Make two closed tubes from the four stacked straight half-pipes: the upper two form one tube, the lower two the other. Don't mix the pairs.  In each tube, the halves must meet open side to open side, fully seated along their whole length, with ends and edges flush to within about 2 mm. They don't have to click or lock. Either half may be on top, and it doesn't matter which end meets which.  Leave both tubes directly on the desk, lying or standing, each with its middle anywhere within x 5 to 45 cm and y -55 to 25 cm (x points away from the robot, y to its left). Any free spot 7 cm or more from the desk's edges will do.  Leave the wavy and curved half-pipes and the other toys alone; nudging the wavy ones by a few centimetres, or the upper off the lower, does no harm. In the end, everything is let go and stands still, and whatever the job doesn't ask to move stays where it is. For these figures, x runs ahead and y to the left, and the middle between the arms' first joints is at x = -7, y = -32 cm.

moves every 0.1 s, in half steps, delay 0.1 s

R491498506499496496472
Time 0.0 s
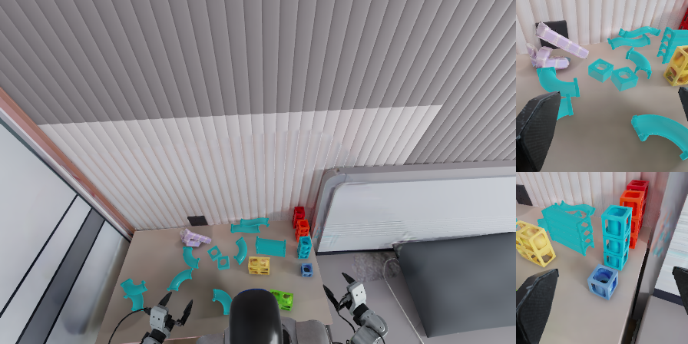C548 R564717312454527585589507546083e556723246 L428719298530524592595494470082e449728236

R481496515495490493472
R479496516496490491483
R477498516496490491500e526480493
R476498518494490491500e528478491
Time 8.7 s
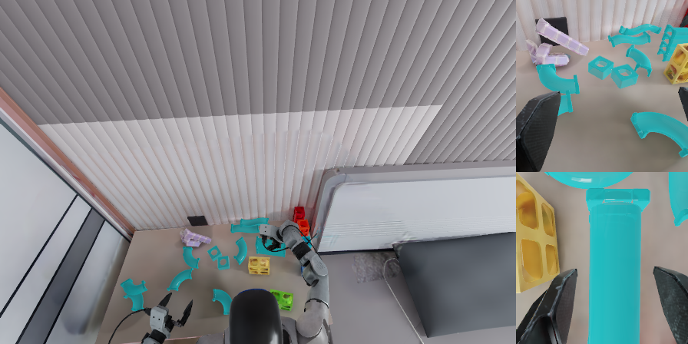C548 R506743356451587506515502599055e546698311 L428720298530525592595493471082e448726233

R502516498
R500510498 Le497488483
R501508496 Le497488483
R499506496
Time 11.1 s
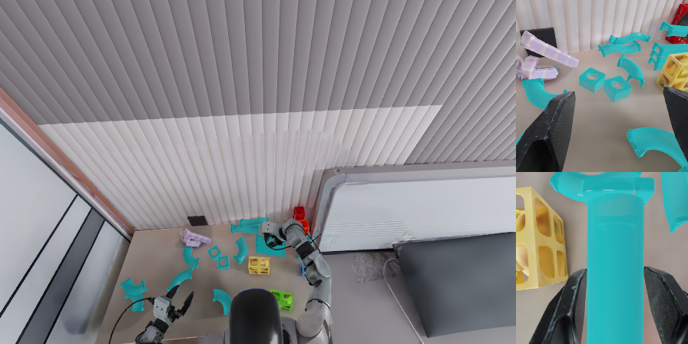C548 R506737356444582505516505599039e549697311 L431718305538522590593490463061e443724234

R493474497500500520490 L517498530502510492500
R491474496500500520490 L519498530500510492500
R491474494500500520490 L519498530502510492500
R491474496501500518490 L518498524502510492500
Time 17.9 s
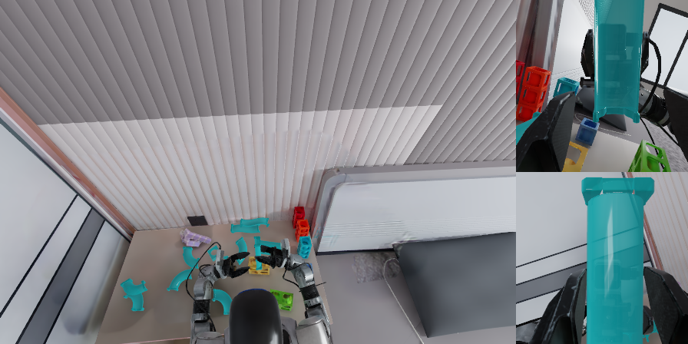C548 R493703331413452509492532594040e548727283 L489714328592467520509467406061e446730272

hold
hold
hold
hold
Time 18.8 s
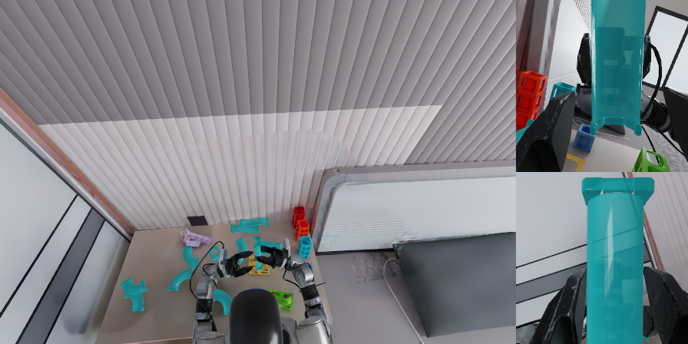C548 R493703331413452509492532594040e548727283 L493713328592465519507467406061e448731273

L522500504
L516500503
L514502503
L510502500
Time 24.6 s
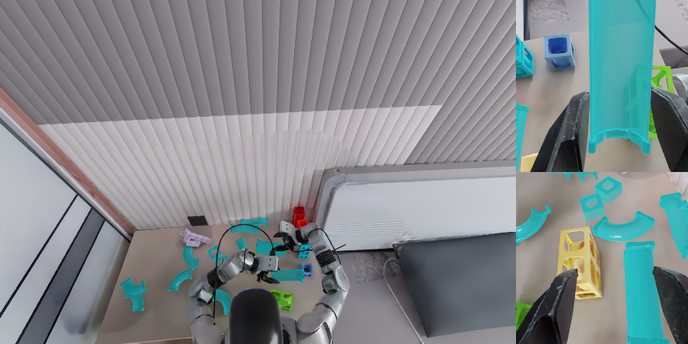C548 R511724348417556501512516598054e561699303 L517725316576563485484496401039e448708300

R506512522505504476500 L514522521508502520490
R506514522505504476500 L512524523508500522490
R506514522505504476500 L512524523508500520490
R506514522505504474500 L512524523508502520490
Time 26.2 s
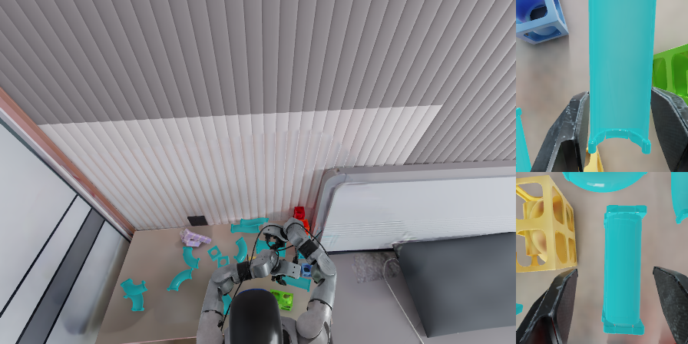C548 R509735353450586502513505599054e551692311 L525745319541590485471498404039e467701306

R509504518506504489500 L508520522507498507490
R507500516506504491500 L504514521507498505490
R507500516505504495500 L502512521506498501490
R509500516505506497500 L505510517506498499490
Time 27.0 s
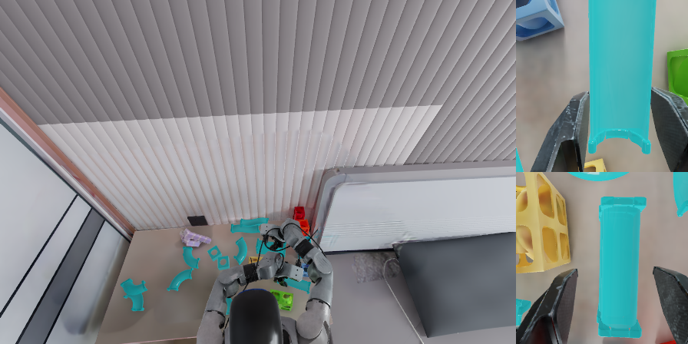C548 R509738354455589503514503599054e549693312 L526753320535592486469498405039e471703305

R510500512 L505508515506496499490
R510500512 L503506515504496499490
R510500512 L503506515
R508500512 L503506515
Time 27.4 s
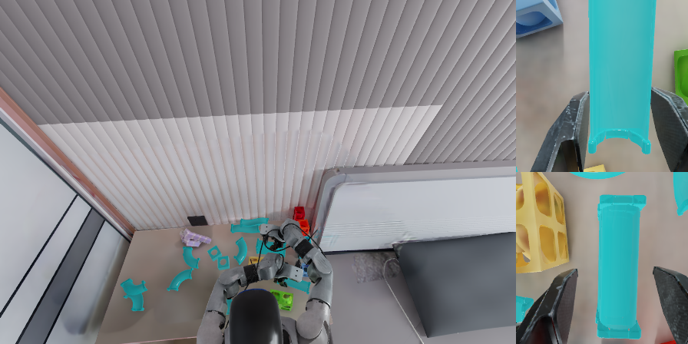C548 R509739354456590503514503599054e548693312 L526755320535593487469498405039e472704305

R508500512 L503504515504498499490
R508500512 L504502513
R510500512 L504504513
R510500512 L504504513
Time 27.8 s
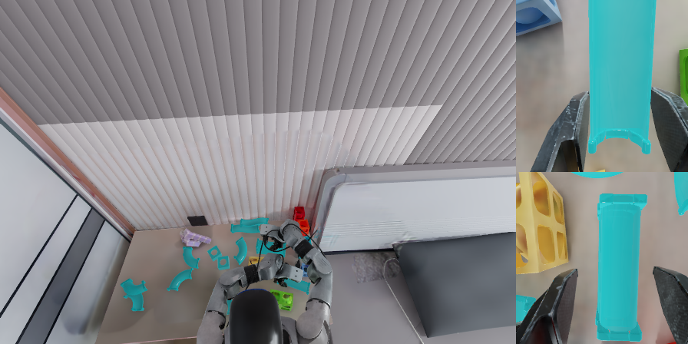C548 R509739354456590503514503599054e548693312 L526757320535593486469498405039e472705304

R510500512 L504506513
R508500512 L504506513
R508500512 L504506513
R510500512 L503504515
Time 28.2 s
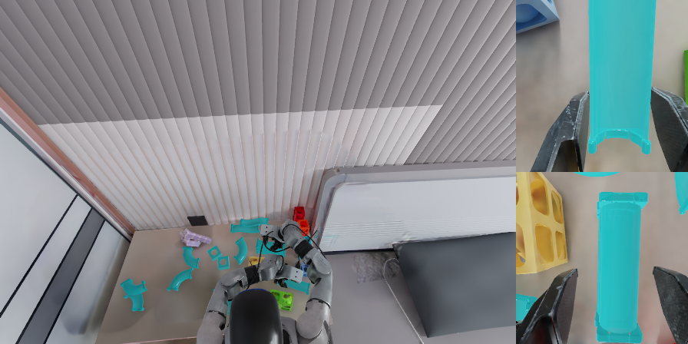C548 R509740354456590503514503599054e548694312 L526759320535593486469498405039e473706304

R510498512 L504502513
R510496512 L502498513
R508496512 L502496513
R508496512 L502496513
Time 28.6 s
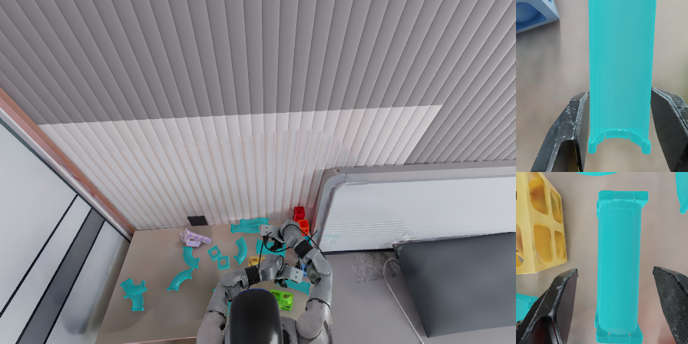C548 R509741354456590504514503599054e548694312 L527760320536593487469498405039e473706303

R506496509 L500496512
R503494507 L500496510
R501494504 L500496508
R501496504 L501498506
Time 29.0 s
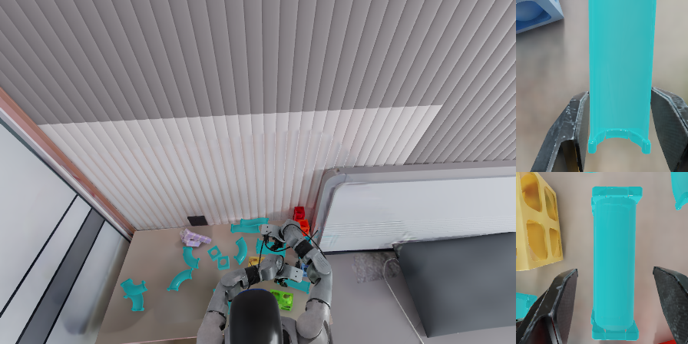C548 R510741355457590505515502599054e548694312 L527760321536593488469499405039e473706303

R502498502
hold
hold
hold
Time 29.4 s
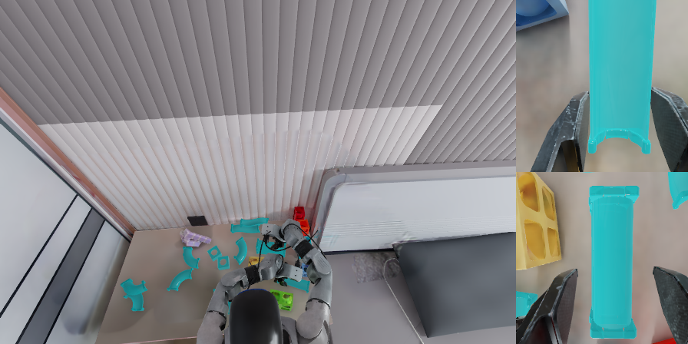C548 R510740356457590506516501599054e548694312 L527760322536593488470499404039e473706303

R496510499 L502500498
R496522501 L500502498
R496534501 L500504498
R498528500 L500504498
R500530498 L500504498
R500534498 L498504498
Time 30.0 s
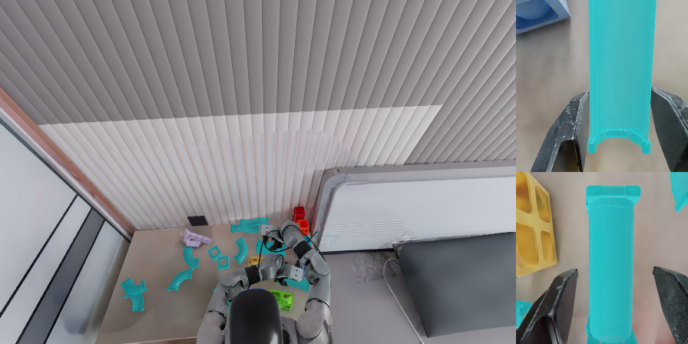C548 R509744356456590506515501599054e547696312 L527759322536593489470500405039e473706303

R498532498 L498504498
R502524498 L498504498
R503522496 L498504498
R503518494 L498504500500500502522
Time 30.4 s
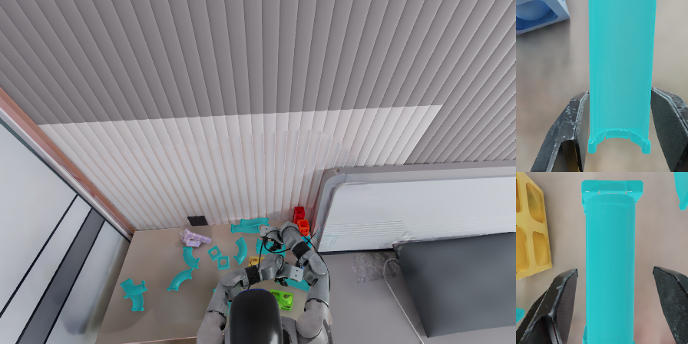C548 R509747357456589507516500599054e546697312 L527760322536593489470500405039e473706303

R501514494 L498502500500500502522
R503510494 L498502500500500502518
R501510494
R501510494
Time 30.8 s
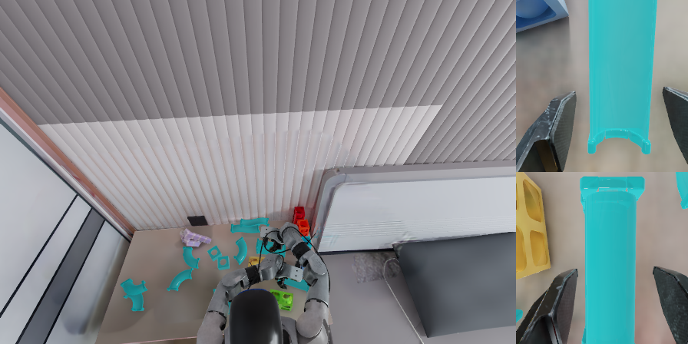C548 R509748357456589507516500599054e545698312 L527760322536593489470500405059e473706303

R503510494
R503508496
R500504498
hold
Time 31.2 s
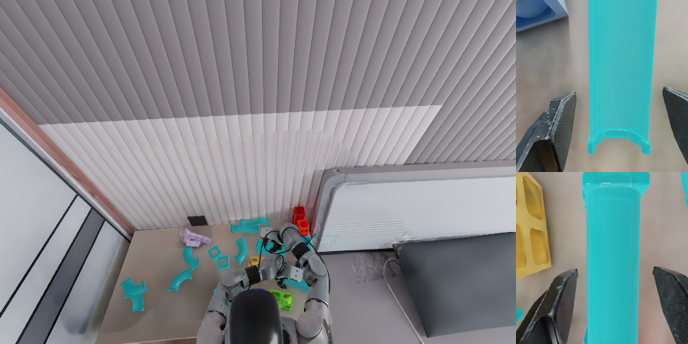C548 R509749356456590506515501599054e545698312 L527760322536593489470500405059e473706303

hold
hold
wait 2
R500500500498500498460
R500500500500500498460
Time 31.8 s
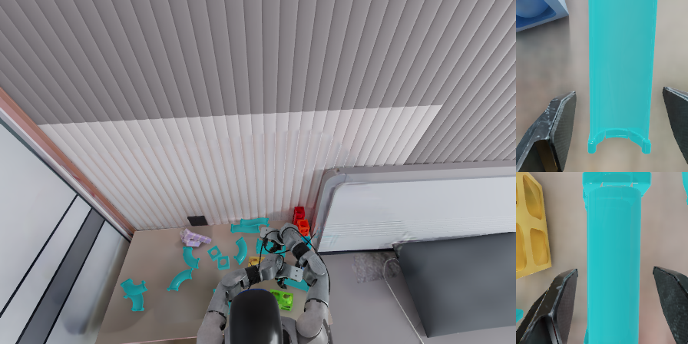C548 R509749356457590506515501599048e545698312 L527760322535593489470500405059e474706303

R502498500500500500460
R502498500500500500463
R500498500500500500463
R500498500500500500463
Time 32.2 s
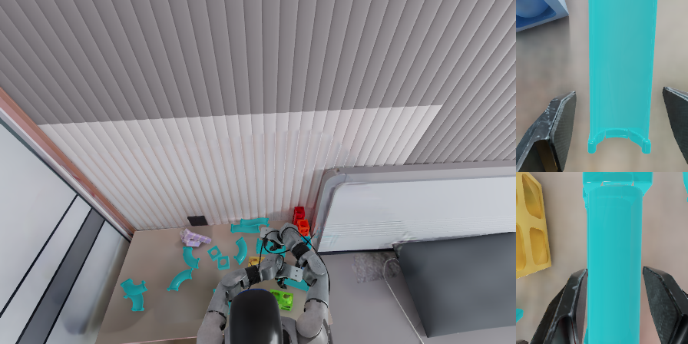C548 R509749356457590506516501599039e545698312 L527760322535593489470500405059e474706303

R500490500 L500492500
R500482500 L500482500
R500472502 L500472500
R497464504 L500466500499498496500
R497462504 L498466502
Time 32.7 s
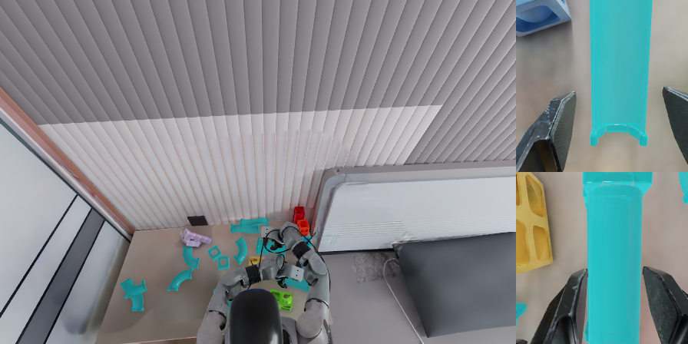C548 R510746356458591506516501599039e546697312 L527757322535593490470501405059e473705304

R498472502 L498474498
R497474504 L496474499497498493500
R499470506 L491470502498496491500
R500466508500502502490 L491466506498494489500
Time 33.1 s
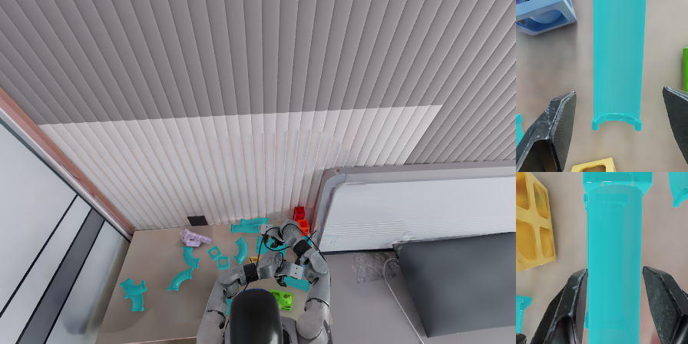C548 R510742357458591506515501599039e546694312 L526753322537593490471501404059e471703305

R505466507 L493464505498494487500
R505466507 L493464505498496487500
R504466509500504502490 L491464506498496487500
R504468509 L491464504498496487500
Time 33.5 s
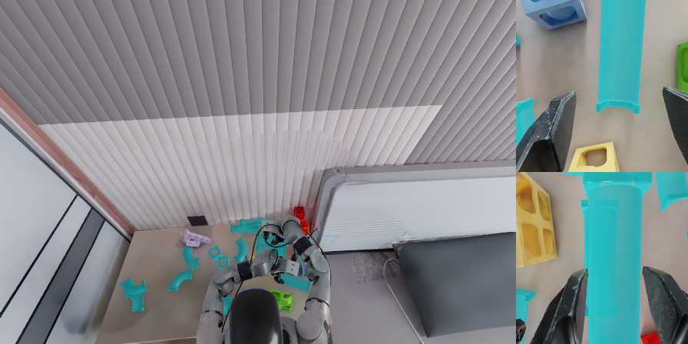C548 R511736358458591506516501599039e546691313 L524748324542590491474502403059e466702306

R508468502 L489464502497494485500
R511468496500504502490 L485464501497492485500
R508468491 L486466499497494483500
R504464491 L486466499497494483500
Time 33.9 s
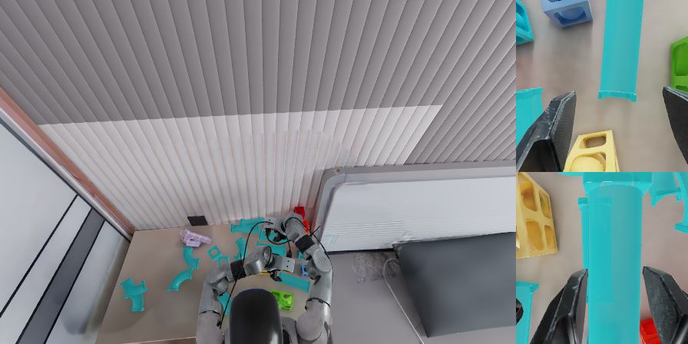C548 R513732359459591507518501598039e548688313 L521742325548588492477503403059e461701306

R503462493500502502490 L486466499497492483500
R505462493 L485466501497492483500
R501472494 L489474502499494485500
R505480487501502504490 L490478500501494486500
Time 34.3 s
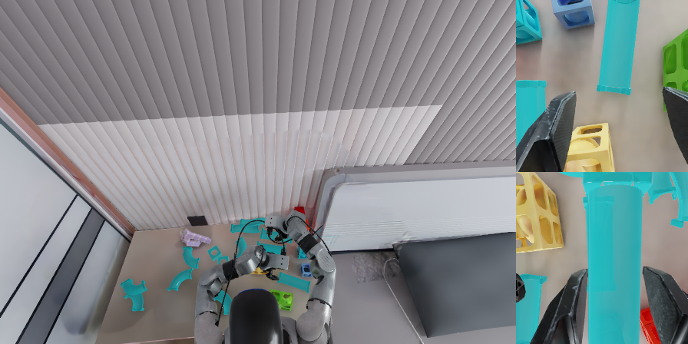C548 R515726357459591507519501598039e550686312 L518738325555583493481503402059e455702305

R506482479 L489482496499494484500
R507480473501502504490 L485480495499492484500
R505482472 L485478495499492482500
R509482473e529482485 L482478497499492482500
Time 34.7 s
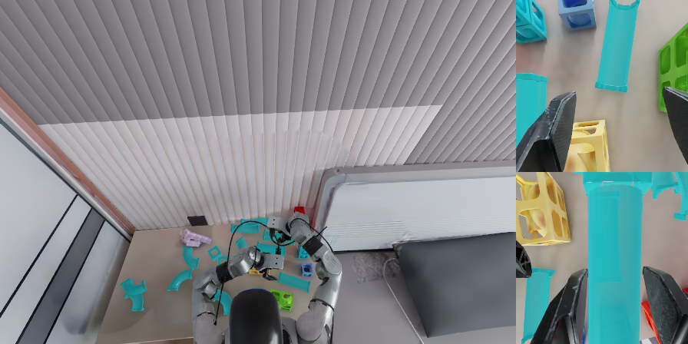C548 R517724354459591508520500598039e555685311 L515736324561579494485504401059e451704303

R507484473499502504490e525482484 L485478495499492482500
R506492469 L487482495501494484500
R504498468498502502490 L489486494501494484500
R510500469 L485492493501492484500
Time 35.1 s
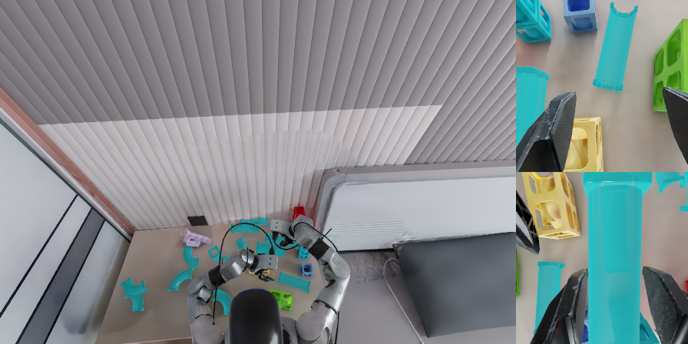C548 R520722349459591508522501598039e560682308 L512734323567574497490504401059e446707300

R508498469 L487490491501494484500
R510496469 L487490493501494484500
R510496471501502504490 L487488493501494484500
R506496471 L487490493501494484500
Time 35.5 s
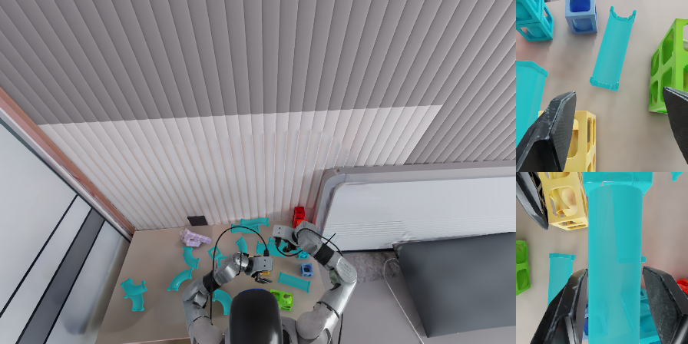C548 R522722343460591508523501597039e564683304 L509733321573568499495504400059e442710295

R507502473501504504490 L487492493501494486500
R507506473 L489494492501494486500
R507508475 L487496491501494486500
R507506475502502502490 L487498491501494486500
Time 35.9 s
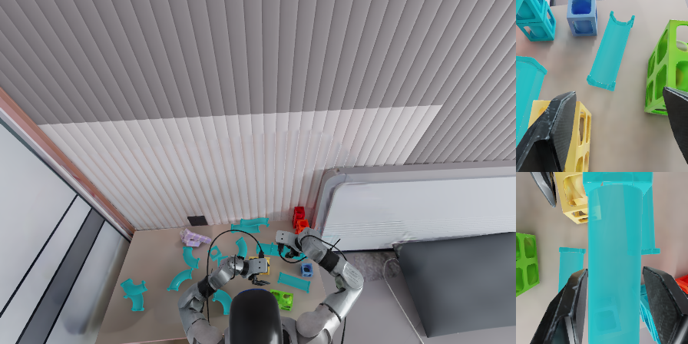C548 R524724338459591508524502597039e568684301 L507734320578563502499504400059e438713291

R507508475 L487498491503494486500e488524467
R509508475502504502490 L489498492503494486500e488522465
R509508475 L487496495503494486500
R506506479 L489496496502496488500
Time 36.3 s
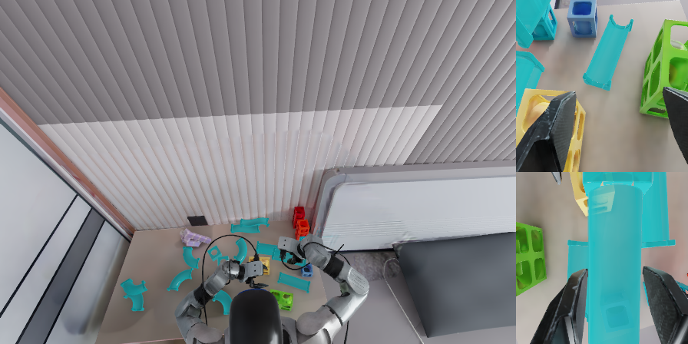C548 R526727333459591509525502597039e571685297 L505734318582557504503503400059e436716285

R506510481 L489498494502496488500
R505516483502504502490 L489500492502496488500
R507518483 L487502491502496488500
R507518483 L487502491502494488500
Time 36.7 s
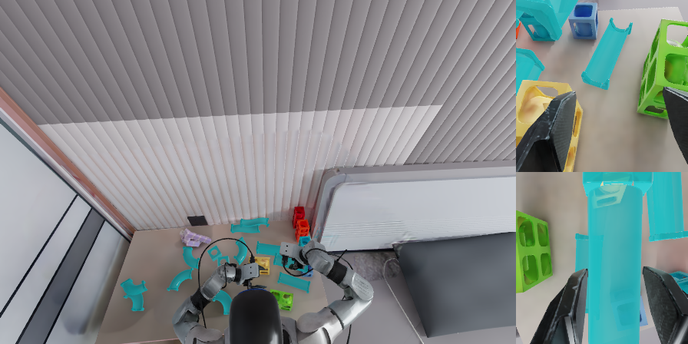C548 R528730329459591509526502596039e573686294 L503735317585552506506503400059e434718280

R507518483 L487502491502494488500
R505520483 L487502491500494488500
R505520483504502503490e510518478 L489502492502496488500
R507518485e510518480 L489502494500496488500
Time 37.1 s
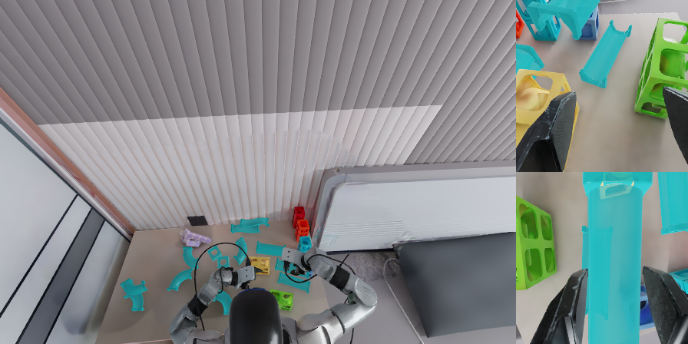C548 R529734325459591509527502596039e575688290 L501736316588547509509502400059e433720275

R506518491 L489504494500494490500
R506518499506504499490 L489504494500494490500
R504520499 L489504494500496492500
R503522496 L491502496502496492500
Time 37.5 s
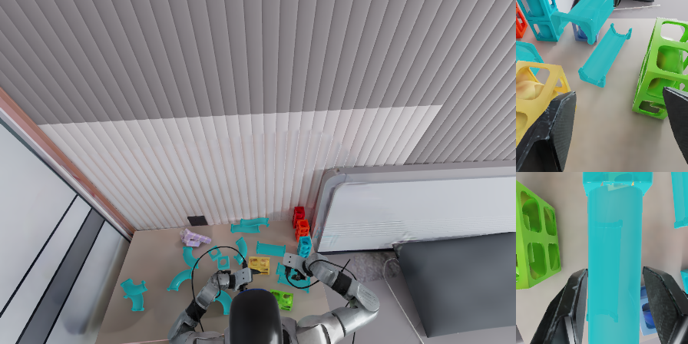C548 R530738322459590510528502596039e577690287 L500737315590542512512501401059e433722271

R505522497 L491504496500496492500
R503520496 L491504494500496492500
R505518497 L493504495499498494500
R505518495 L495502493501498494500
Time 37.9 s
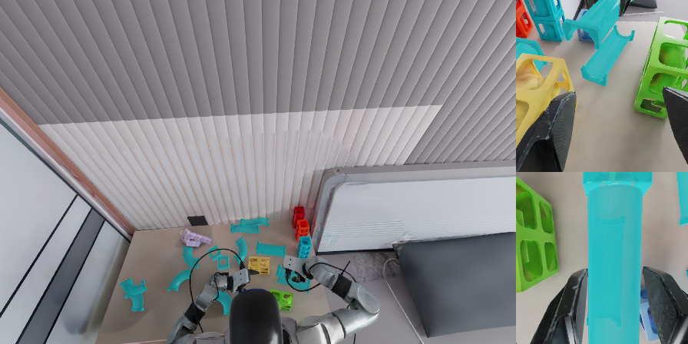C548 R531741322459590511528501596039e577692285 L498738315591538514515501401059e432722268

R505516495500502500490 L495502493
R505516497 L495502493499498496500
R503514496 L495502495499498496500
R505512497 L495502495
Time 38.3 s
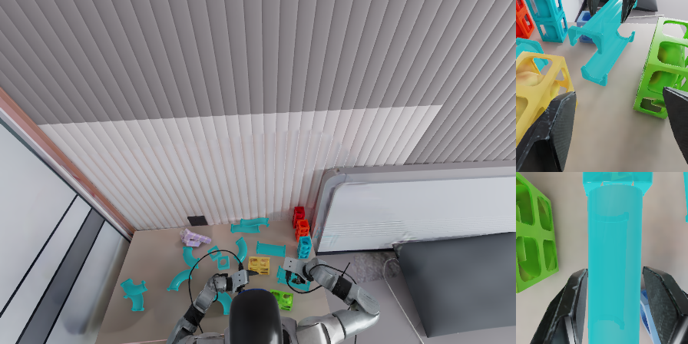C548 R531743321458590512529501596039e577693284 L498739315592536515516501401059e432723266

R505512497 L497500493499498496500
R505514497 L497500493
R504514499500504500490 L497502493499498494500
R504516499 L497500493499500494500
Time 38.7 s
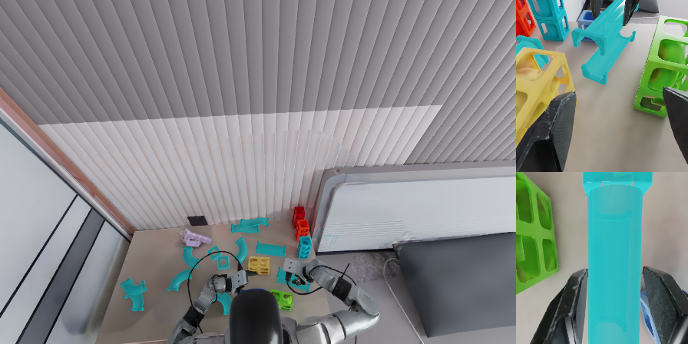C548 R531745320458590512529501596039e578693284 L497739314592535516517501401059e432723265

R504514499 L497502493
R507514497 L497500495499500496500
R505514497 L497502493499498496500
R505516497 L497502495499498494500
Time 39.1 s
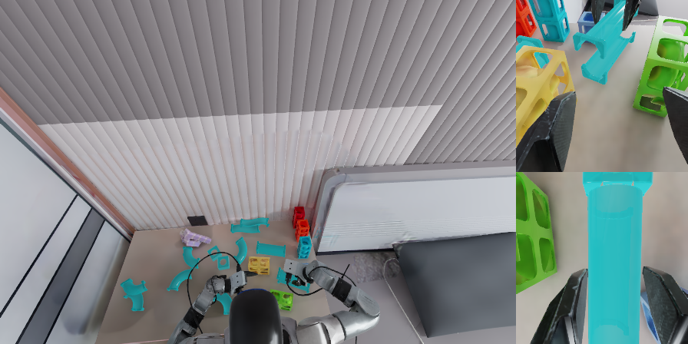C548 R531747320458590512529501596039e578694283 L496740314593533517518501402059e432723264

R504516499 L497500495499498494500
R504512499 L499500496
R504508499 L499498494
R505504497 L501498494
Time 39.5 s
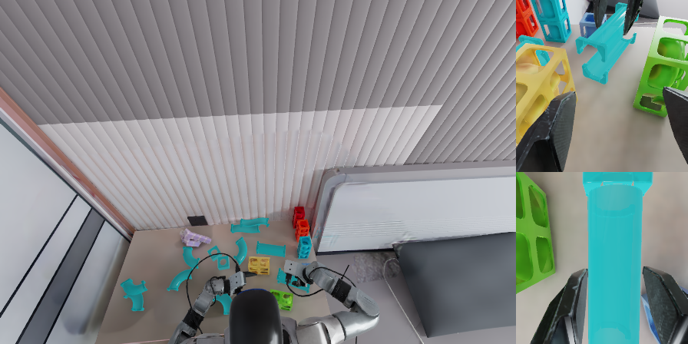C548 R531748320458590512529500596039e577695283 L496740314593531518519500402059e433723263

R504504499 L501498496
R504504499 L501498496
R504504499
R502502498
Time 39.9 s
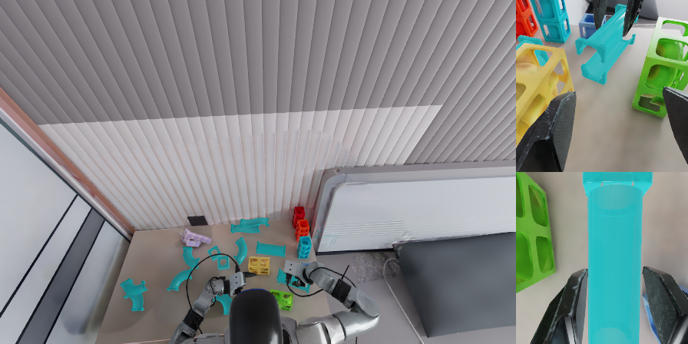C548 R531749320458590512530501596039e578695283 L496740314593531518519500402059e433724263

hold
hold
hold
hold
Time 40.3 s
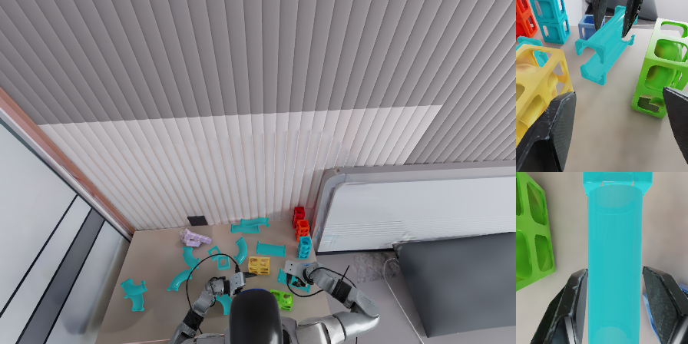C548 R532749320459590512530501595039e578695283 L496740314594530518519500402059e433723263

R502510498498502500490
R506520499
R506524501
R506524501
R502520500
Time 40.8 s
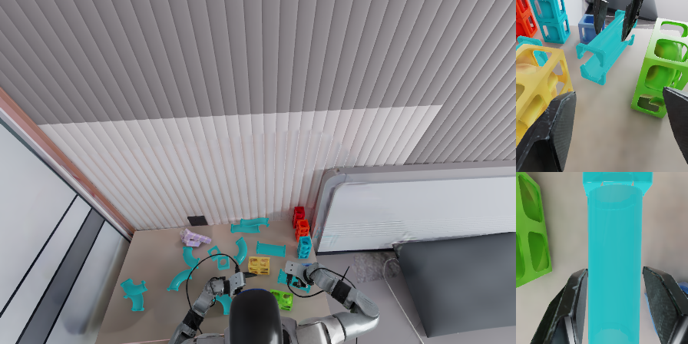C548 R532751320459590512531501595039e577697282 L496740314594531518519500402059e433723263

R502518498
R500518498
R500518498
R500516498
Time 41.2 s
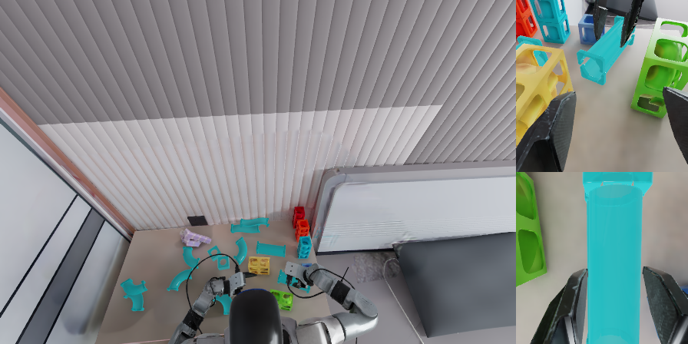C548 R532754320459590512531501595039e577698282 L496740313594531518519500402059e433723263

R503516496
R503516493496500499490
R506516489494502499490
R510522481491504496490
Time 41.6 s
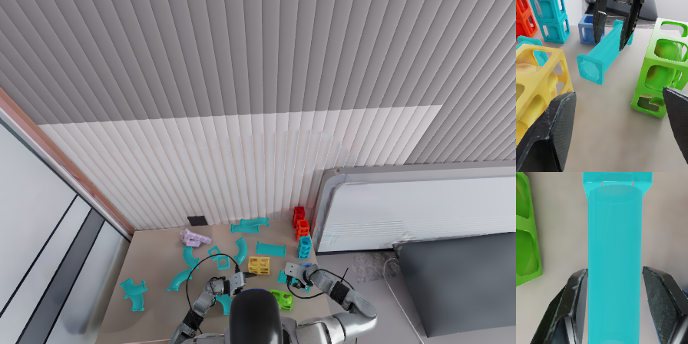C548 R532756320458590513531501595039e577699282 L496740313594531518519500402059e433723263

R510524478489504496490
R513528474487504495490
R514530470485504495490
R517534467485506493490
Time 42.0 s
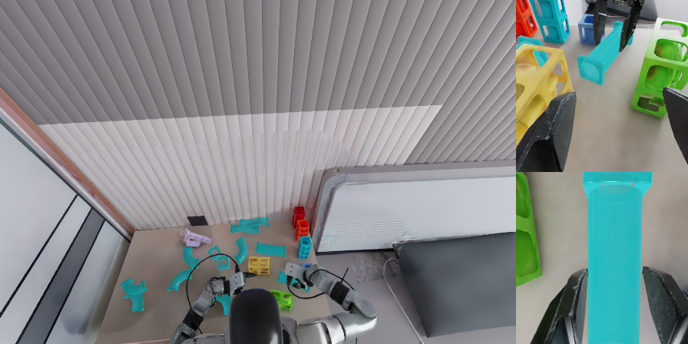C548 R532756320458590513531501595039e577699282 L496740313594531518519500402059e433723263

R519536465483506493490
R519536465483506493490
R519536465483506493490
R519534465483506493490
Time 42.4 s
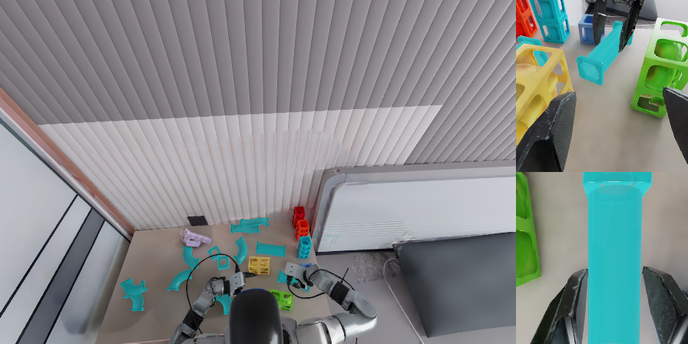C548 R532756321457590513531501595039e577699282 L496740313594531518519500402059e433723263

R500500500500500500490
R500500500
R501502496
R503504494
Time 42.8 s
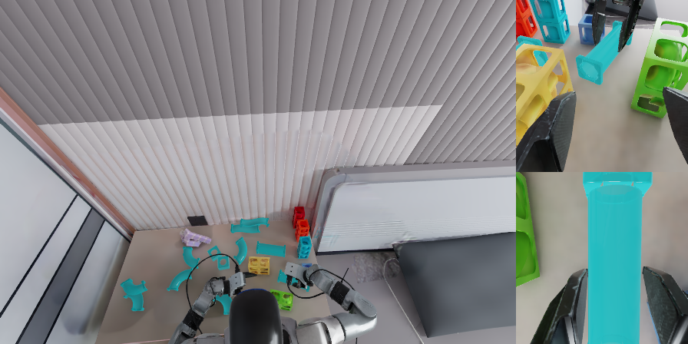C548 R532756321457589514531500595039e577699282 L496740313594531518519500402059e433723263

R503506493
R503498494496500497517
R503488494496500497517
R503490494496500499514
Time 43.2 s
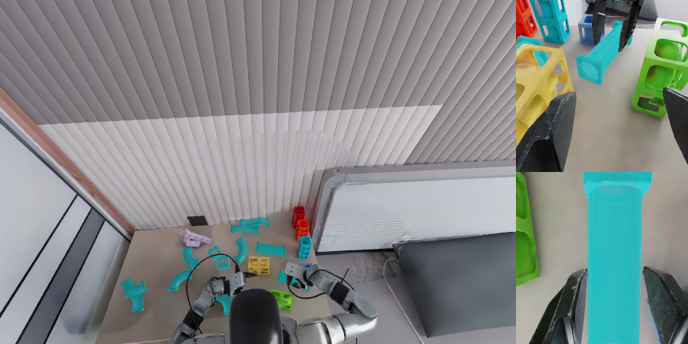C548 R533756321458590514531500595046e577699282 L496740313594531518519500402059e433723263

R497492495
R496496497
R498498498
R498498498
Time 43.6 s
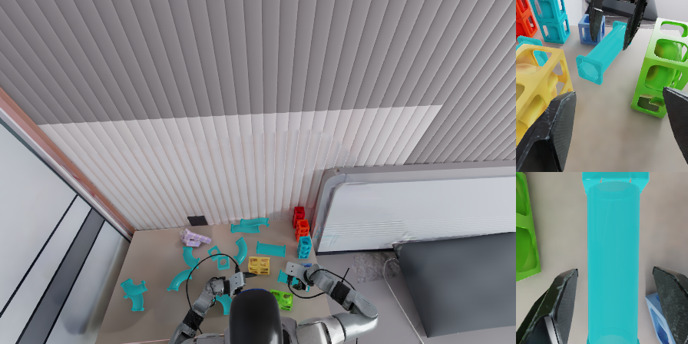C548 R533755321459590514532500595054e577698282 L496740313594531518519500402059e433723263

R498498498
hold
hold
hold
